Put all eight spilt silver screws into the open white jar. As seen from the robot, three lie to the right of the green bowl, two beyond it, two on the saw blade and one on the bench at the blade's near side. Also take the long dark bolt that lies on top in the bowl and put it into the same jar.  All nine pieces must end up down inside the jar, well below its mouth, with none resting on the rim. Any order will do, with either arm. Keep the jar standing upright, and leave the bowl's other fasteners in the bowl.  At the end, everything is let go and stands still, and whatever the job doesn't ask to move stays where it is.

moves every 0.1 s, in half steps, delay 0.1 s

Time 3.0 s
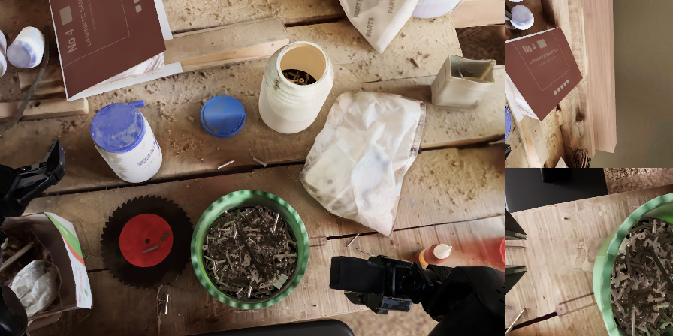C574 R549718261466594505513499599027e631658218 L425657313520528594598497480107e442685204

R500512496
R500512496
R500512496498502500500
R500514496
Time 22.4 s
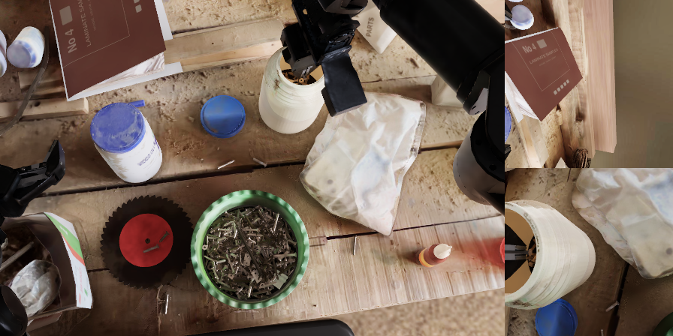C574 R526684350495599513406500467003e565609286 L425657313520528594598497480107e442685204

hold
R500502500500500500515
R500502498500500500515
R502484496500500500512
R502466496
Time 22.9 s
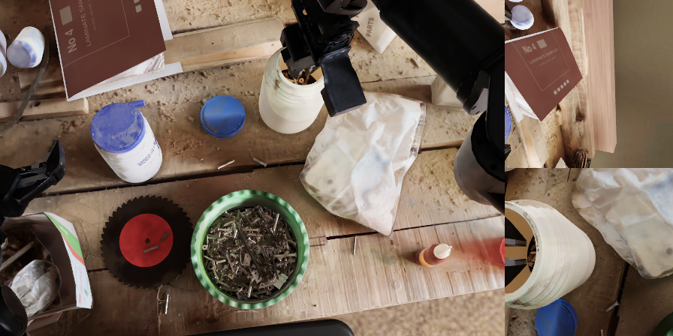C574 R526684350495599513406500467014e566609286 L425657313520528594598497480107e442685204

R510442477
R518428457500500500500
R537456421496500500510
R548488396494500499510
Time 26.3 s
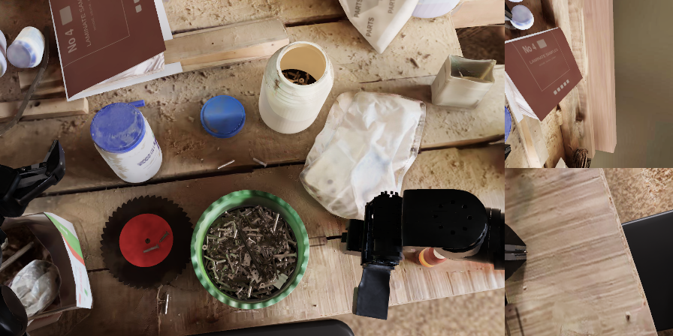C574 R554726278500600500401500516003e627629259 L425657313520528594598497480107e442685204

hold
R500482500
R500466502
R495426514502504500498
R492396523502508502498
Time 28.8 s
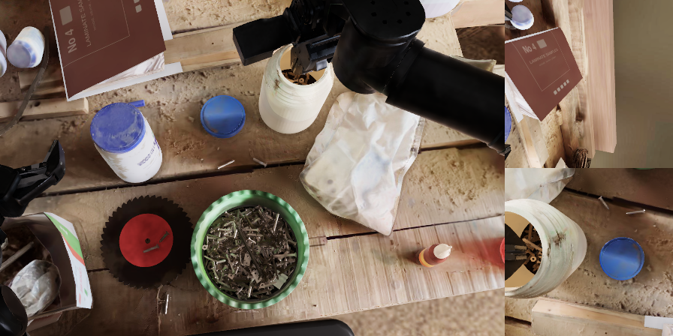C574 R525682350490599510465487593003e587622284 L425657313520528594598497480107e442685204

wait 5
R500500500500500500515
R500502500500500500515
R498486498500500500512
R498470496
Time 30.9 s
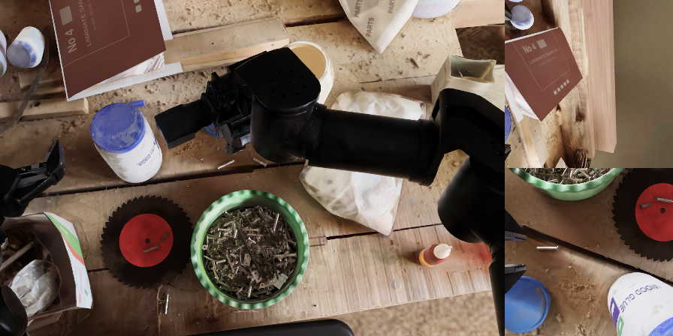C574 R493703322485599494454498589025e571635282 L425657313520528594598497480107e442685204

R499586490
R503556492
R500524498
R500508498
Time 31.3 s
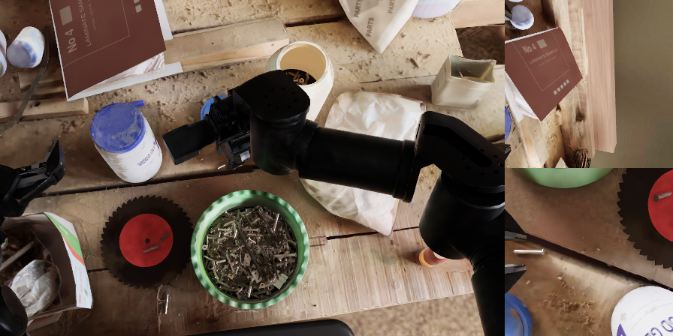C574 R493719320484598492453500588025e568642279 L425657313520528594598497480107e442685204

hold
hold
R496514498
R494528495
R495532493
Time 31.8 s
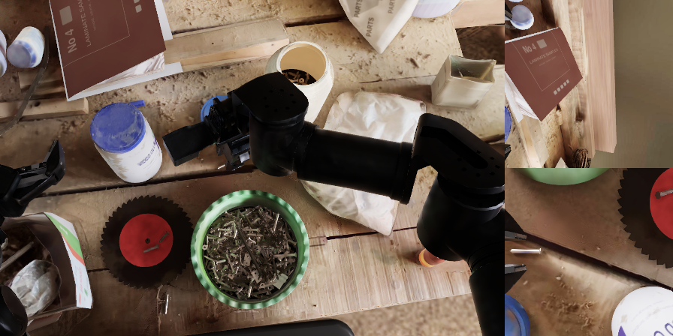C574 R492721320484598492453500588025e567643278 L425657313520528594598497480107e442685204

R497526494
R498518496
R500512498
R500506500500500498474
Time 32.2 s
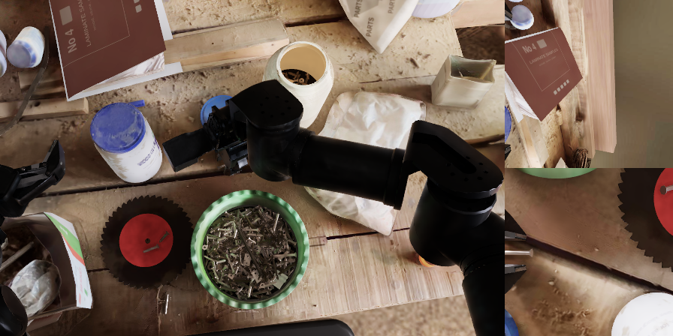C574 R492725319484598492453500588025e565645277 L425657313520528594598497480107e442685204

R500504500500500498474
R500502500502500500485
R504502500
R504504498
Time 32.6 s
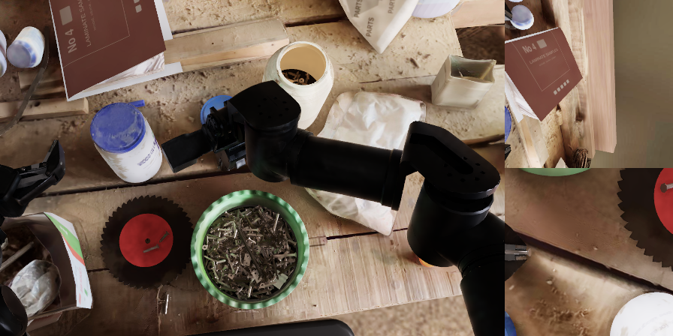C574 R491726319484598492453499588003e564646277 L425657313520528594598497480107e442685204

R504504500
R504502500
R504502500
R504502500
R504502500
R504488500
R504474500
R502434504
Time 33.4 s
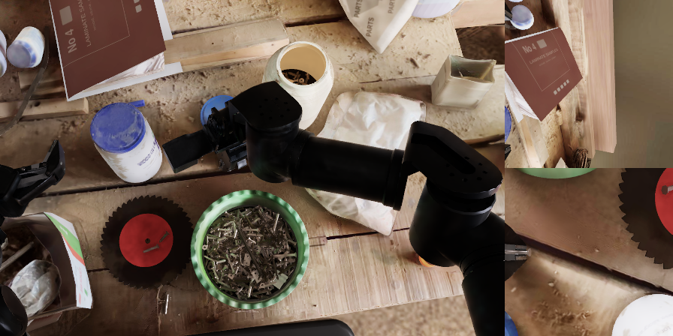C574 R492725319485599492453500588003e566645278 L425657313520528594598497480107e442685204

R503400508502500500497
R510372521510500497497
R518360528514500495497
R530360541516500495497
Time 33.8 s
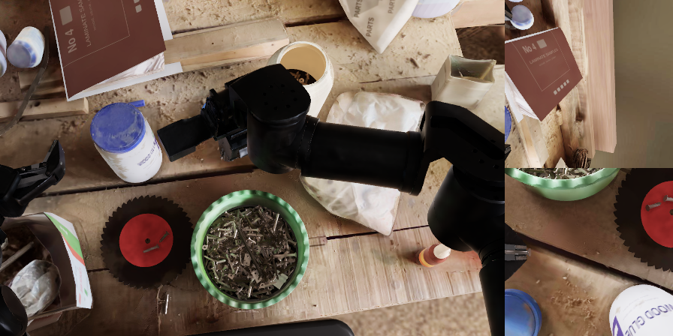C574 R494706320488599494454500589003e570637281 L425657313520528594598497480107e442685204

R543364552518500496497
R560378566519500494497
R571390575519500494497
R583412582517502494497
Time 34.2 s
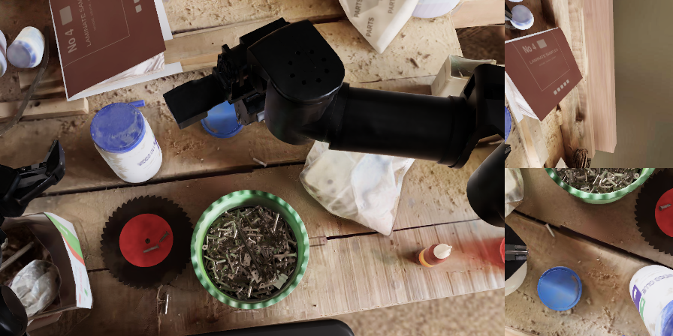C574 R504682330492600504453493588003e578623285 L425657313520528594598497480107e442685204

R589428582514502495497
R583470576510502497497
R576502569506502499497
R550536543
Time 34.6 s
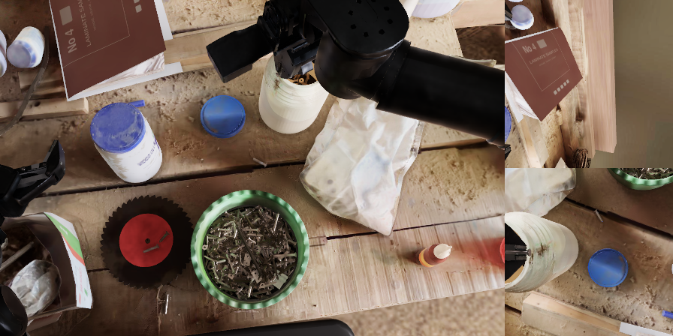C574 R520673345495599512453487587003e586617284 L425657313520528594598497480107e442685204

R532556525
R513550507
R506534503
R500514500
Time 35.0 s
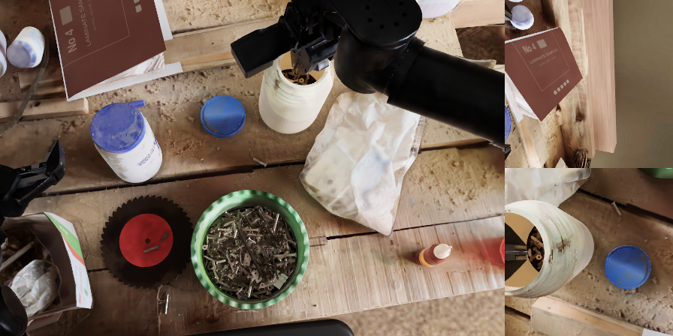C574 R525681350496599513454487588003e588620284 L425657313520528594598497480107e442685204

R498504498
hold
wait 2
R498498500502500500514
R500500502500500500514
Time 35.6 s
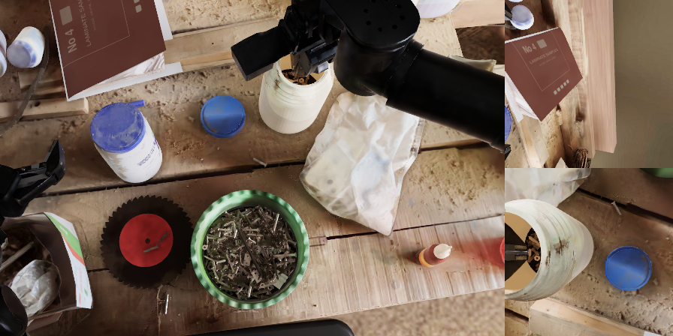C574 R525683350496599513454487588004e588621284 L425657313520528594598497480107e442685204

R500486500500500500511
R500470498
R494442481500494498500
R489424467498488498500
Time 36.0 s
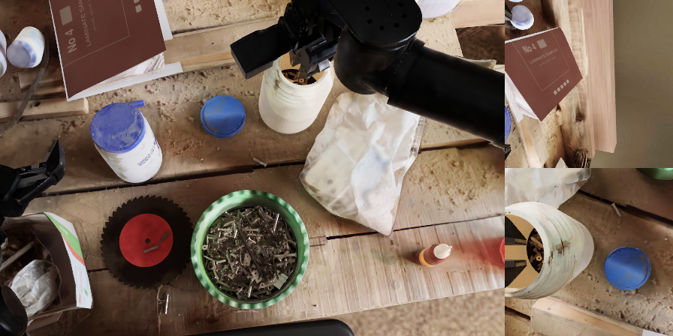C574 R525679348496599512453488587015e588619284 L425657313520528594598497480107e442685204

R476440436496470496508
R468466411495456493508
R464502394491440491506
R466524394489432491500
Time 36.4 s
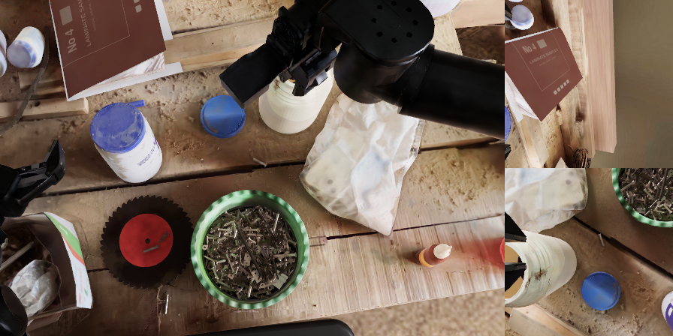C574 R520670334498600507432493573022e592615283 L425657313520528594598497480107e442685204

R469540399487430491500
R471548405485430493500
R468552407482430494500
R468554409482432496500
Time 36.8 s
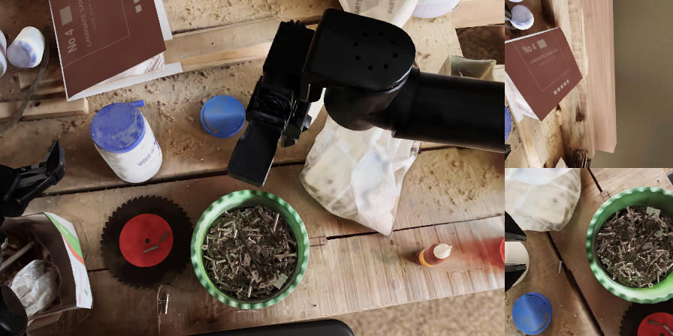C574 R514678314502600498405502531023e591616283 L425657313520528594598497480107e442685204

R468560409482432498500e461516506
R468566407482432500500e453520508
R468578407482436500500
R467588405482440502500
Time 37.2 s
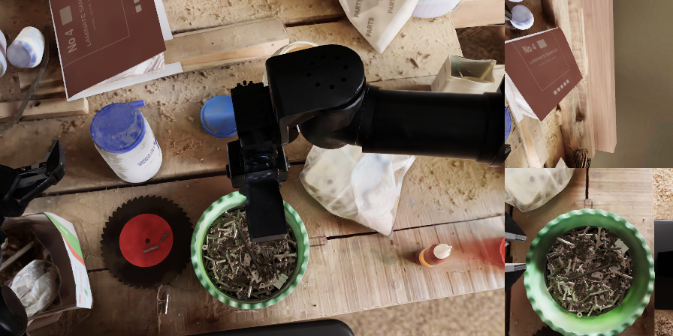C574 R507690295506599487402503481023e584621284 L425657313520528594598497480107e442685204

R471594419486460501500
R478594438492480501500
R489572465496492500500
R498548480
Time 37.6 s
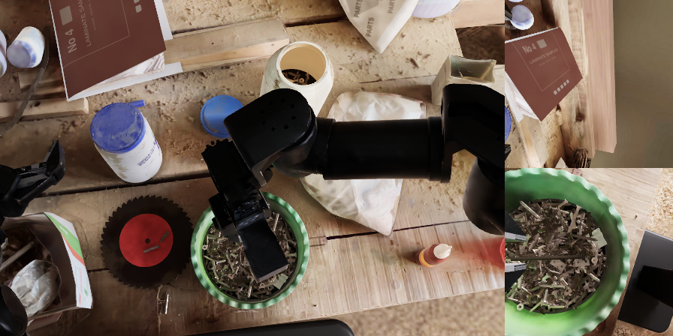C574 R502707282508598482410500457023e575630284 L425657313520528594598497480107e442685204

R499522494e497524494
R498508496e501516494
hold
hold
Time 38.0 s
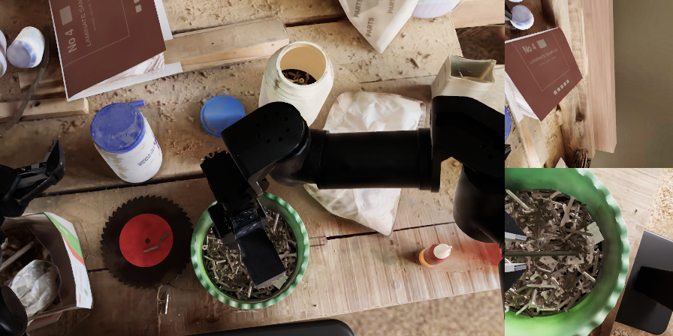C574 R502711280509598481410500457023e574634282 L425657313520528594598497480107e442685204

hold
R500506500
R500512498
R500514496
R501516494
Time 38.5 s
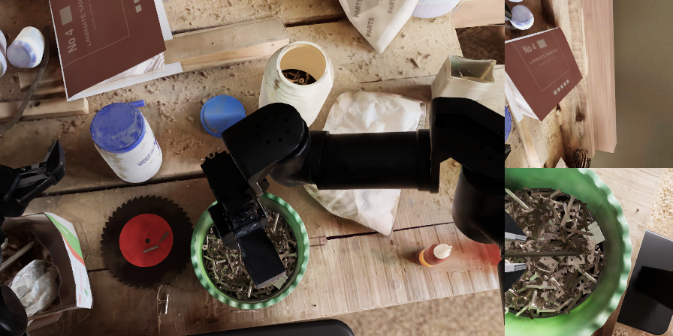C574 R502713280509598482410500457023e574635282 L425657313520528594598497480107e442685204

R500516496
R501516494
R500512496
R498512496
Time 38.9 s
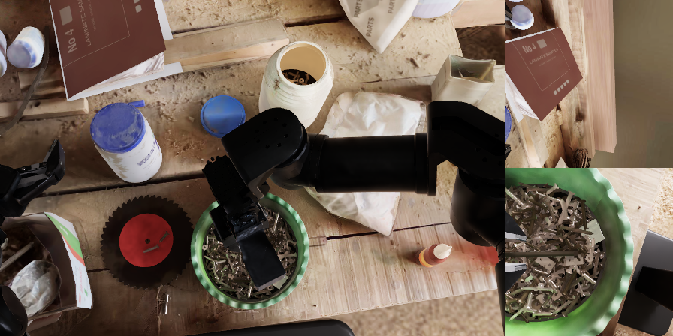C574 R502715280509598482410500457023e574636282 L425657313520528594598497480107e442685204

R498514496e501518494
R501512494e501520492
R499510494
R500512498
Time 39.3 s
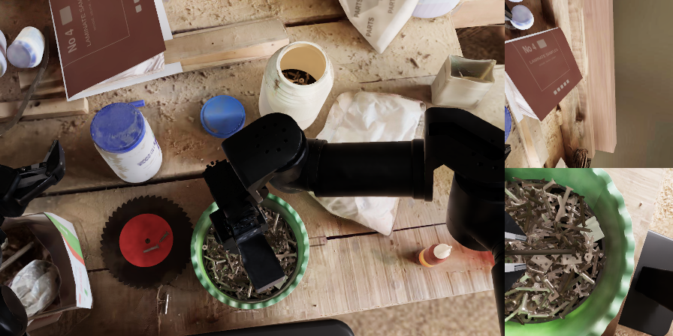C574 R502718279509598482410500457023e573638281 L425657313520528594598497480107e442685204

R500508500500500500477
R500504500500500500477
R500500500500500500485
R500500500500500500493
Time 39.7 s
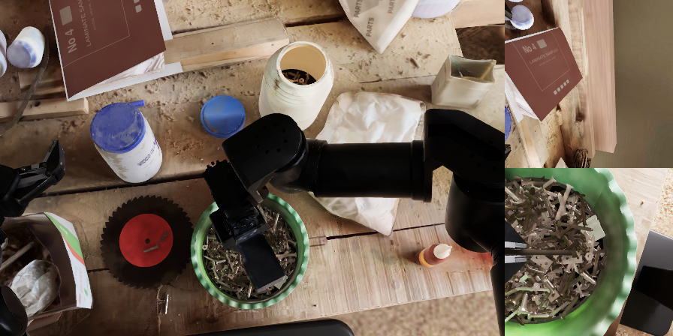C574 R502718279509598482410500457008e573639281 L425657313520528594598497480107e442685204

R500500500500500500493
R500500500500500500493
R500484502
R502466502
R504426520504502500493
R509394537508502501493
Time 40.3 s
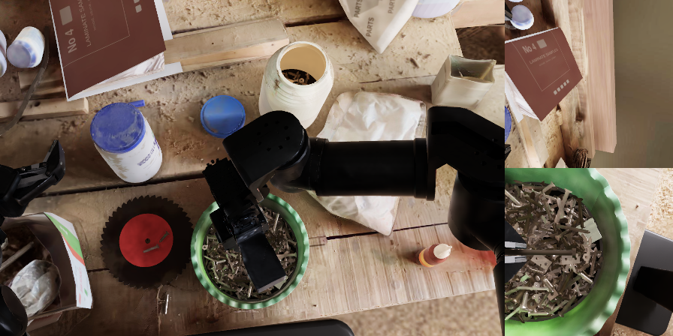C574 R503714279509598481410500457008e575637281 L425657313520528594598497480107e442685204

R514374562530508503493
R521368578548514504493
R526368585560518506493
R528372593566520508493
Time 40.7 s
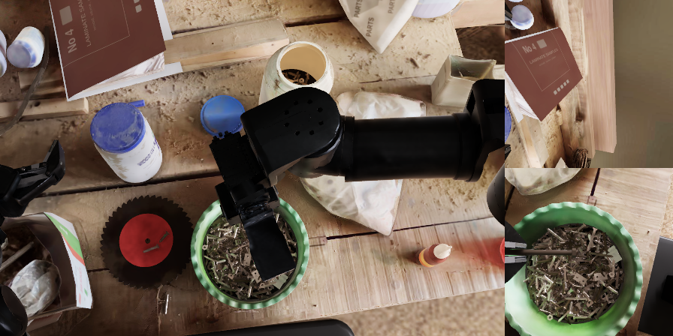C574 R506691292508600504407509465008e584625284 L425657313520528594598497480107e442685204

R530378591569520512493
R533382595573522515493e551430491
R537392598571520517493e549436486
R540396606571518517493
